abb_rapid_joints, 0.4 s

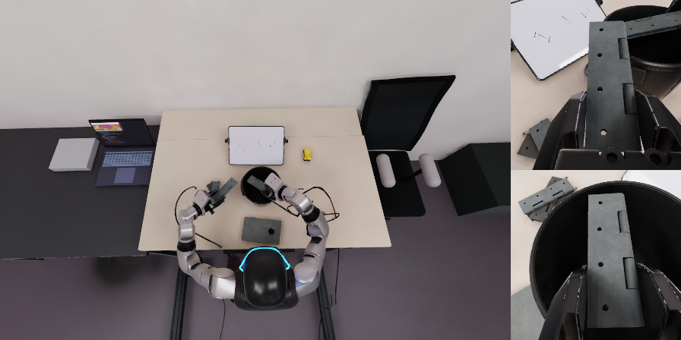R joints -73 -37 19 -2 55 84 14, 360 -25 166, 47 60 -65, 78 -63 -2, 37. L joints -31 53 17 -12 -32 54 -57, 333 166 181, 62 -69 -37, -74 -67 1, 37. Camera 48 17 1081, 40 0 -92, -4 -100 -1
T_ROB_R: MoveAbsJ [-73.2,-36.7,19.2,-1.6,55.3,83.9,14.4], vmax, fine, tool0;
T_ROB_R: g_MoveTo 37.0;
T_ROB_L: MoveAbsJ [-30.8,53.0,16.7,-12.0,-31.8,53.6,-57.4], vmax, fine, tool0;
T_ROB_L: g_MoveTo 37.1;

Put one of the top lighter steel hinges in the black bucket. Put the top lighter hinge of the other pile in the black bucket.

T_ROB_R: MoveAbsJ [-91.5,-24.3,50.6,34.3,45.0,79.1,29.5], vmax, fine, tool0;
T_ROB_R: g_MoveTo 18.6;
T_ROB_L: g_MoveTo 19.2;
